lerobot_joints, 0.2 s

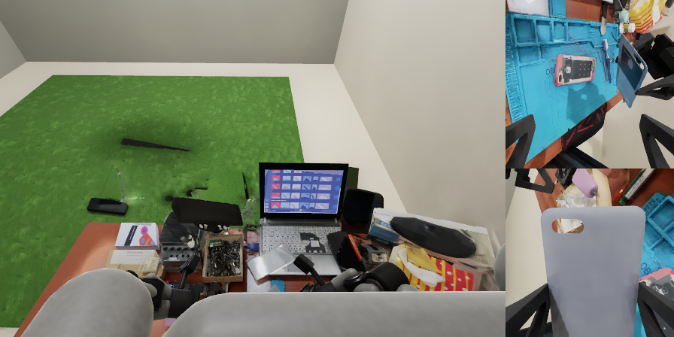R joints 24 46 -22 -119 21 47 -48, 241 -31 173, -14 82 -56, 56 -40 -73, 71. L joints 41 38 15 -128 48 76 -34, 243 133 201, 8 -80 -59, 0 -59 80, 89. Torso joints 433. Base. Camera 64 60 863, 70 0 -72, 0 -100 0
{"right_j1.pos": 23.5, "right_j2.pos": 46.1, "right_j3.pos": -22.3, "right_j4.pos": -118.6, "right_j5.pos": 21.2, "right_j6.pos": 46.7, "right_j7.pos": -47.7, "right_grip.pos": 79, "left_j1.pos": 41.4, "left_j2.pos": 37.9, "left_j3.pos": 15.2, "left_j4.pos": -127.6, "left_j5.pos": 48.0, "left_j6.pos": 76.1, "left_j7.pos": -34.5, "left_grip.pos": 99, "t1.pos": 433.1, "forward.pos": 0.0, "left.pos": 0.0, "turn_left.pos": 0.0}

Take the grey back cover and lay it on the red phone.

{"right_j1.pos": 23.7, "right_j2.pos": 48.4, "right_j3.pos": -26.3, "right_j4.pos": -120.8, "right_j5.pos": 14.9, "right_j6.pos": 45.6, "right_j7.pos": -44.5, "right_grip.pos": 67, "left_j1.pos": 42.0, "left_j2.pos": 37.9, "left_j3.pos": 16.1, "left_j4.pos": -128.3, "left_j5.pos": 48.6, "left_j6.pos": 76.1, "left_j7.pos": -32.8, "left_grip.pos": 100, "t1.pos": 433.1, "forward.pos": -0.1, "left.pos": -0.1, "turn_left.pos": 0.0}
